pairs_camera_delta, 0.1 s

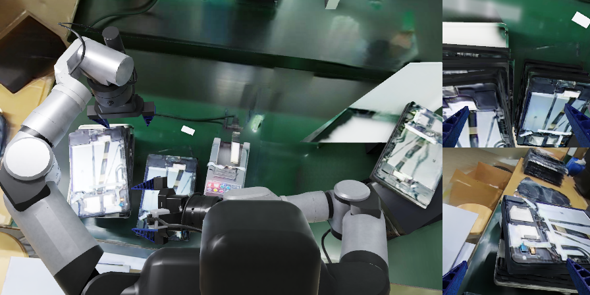R -224 160 1034, -96 1 29, -1 -100 0, 103. L -255 -64 1087, -1 38 93, 100 -7 3, 103. Camera 1242, 0 -31 -95

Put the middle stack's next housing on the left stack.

R: position x=+36 y=+16 z=+1 rotation rx=-0.4 ry=+0.1 rz=+1.5 | L: position x=+58 y=+14 z=+3 rotation rx=-1.5 ry=+1.1 rz=+2.8
